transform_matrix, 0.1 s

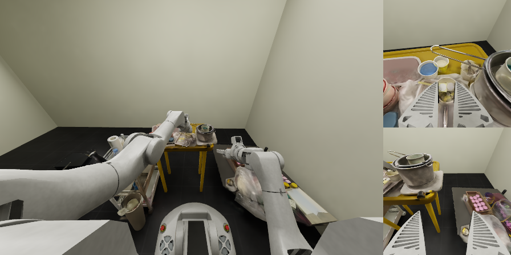R 432 -223 80, 76 1 -65, -1 -100 -2, 119. L 675 53 78, 68 -12 -73, -18 -98 0, 39. Base. Camera -114 27 636, 84 -1 -55, -1 -100 0
right matrix: 0.653 -0.006 0.757 0.432 -0.017 -1.000 0.008 -0.223 0.757 -0.018 -0.653 0.080; gripper: 0.119
left matrix: 0.715 -0.175 0.677 0.675 -0.128 -0.985 -0.120 0.053 0.688 -0.001 -0.726 0.078; gripper: 0.039
base: 0.000 0.000 0.000

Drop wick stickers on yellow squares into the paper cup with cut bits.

left matrix: 0.714 -0.183 0.676 0.674 -0.132 -0.983 -0.127 0.050 0.688 0.002 -0.726 0.078; gripper: 0.053
